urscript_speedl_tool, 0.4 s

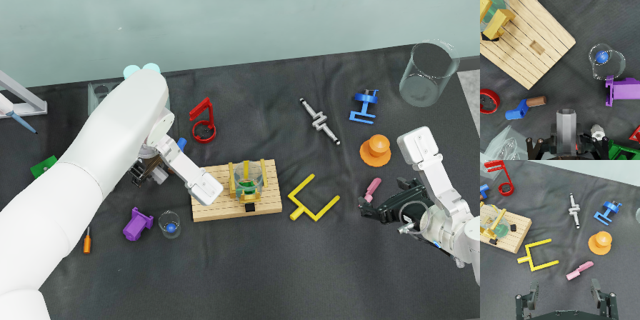R 239 911 384, -33 71 62, 88 0 47, 69. L -160 995 470, -6 99 12, -63 6 -78, 24. Camera 1083, 0 90 44, 100 0 0

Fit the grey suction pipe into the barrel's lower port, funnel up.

speedl(in_tool([0.000, 0.000, 0.000, 0.00, 0.00, 0.00]), a=5) # right
rq_move(0) # right
speedl(in_tool([0.065, -0.015, -0.010, -0.05, 0.07, -0.67]), a=5) # left
rq_move(255) # left
